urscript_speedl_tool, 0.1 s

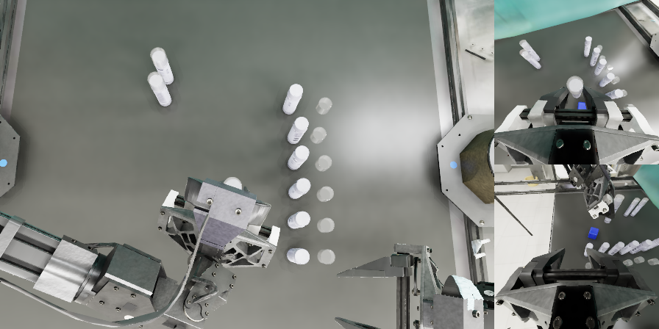R 153 523 -68, -85 52 8, 9 -1 100, 49. L 0 547 76, 23 65 72, 94 3 -33, 21. Camera 677, 4 98 21, 100 -4 0

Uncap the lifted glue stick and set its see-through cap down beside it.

speedl(in_tool([0.000, 0.000, 0.000, 0.00, 0.00, 0.00]), a=5) # right
rq_move(29) # right
speedl(in_tool([-0.045, 0.127, -0.054, -0.37, 0.04, 0.33]), a=5) # left
rq_move(207) # left
